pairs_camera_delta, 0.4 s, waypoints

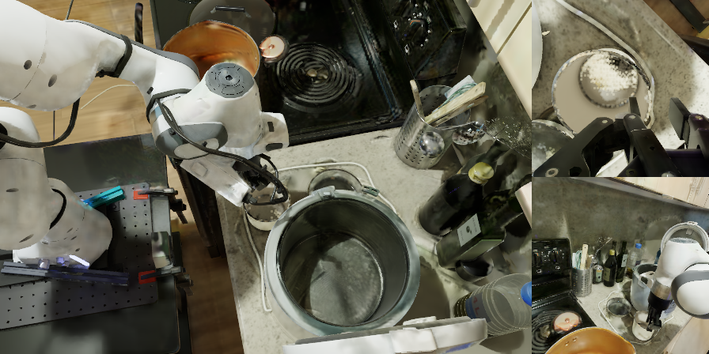R -41 11 972, 4 46 89, -79 -53 30, 33. Camera 989, 0 -44 -90

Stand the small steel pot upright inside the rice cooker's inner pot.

position x=+4 y=+17 z=+35 rotation rx=+0.0 ry=-0.6 rz=-0.3 grip=+1
